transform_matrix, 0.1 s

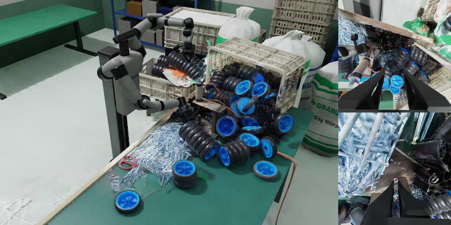R 374 226 48, 24 35 -91, -56 81 17, 9. L 232 392 424, 9 16 -98, -26 96 14, 44. Camera 1174 -1282 1287, -46 69 -56, 83 56 0
right matrix: -0.791 -0.564 0.237 0.374 -0.471 0.809 0.352 0.226 -0.390 0.167 -0.906 0.048; gripper: 0.009
left matrix: -0.963 -0.255 0.090 0.232 -0.238 0.957 0.164 0.392 -0.128 0.137 -0.982 0.424; gripper: 0.044

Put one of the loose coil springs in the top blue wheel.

right matrix: -0.786 -0.572 0.233 0.372 -0.480 0.803 0.352 0.202 -0.389 0.165 -0.906 0.084; gripper: 0.000
left matrix: -0.963 -0.255 0.089 0.232 -0.238 0.957 0.164 0.392 -0.127 0.137 -0.982 0.424
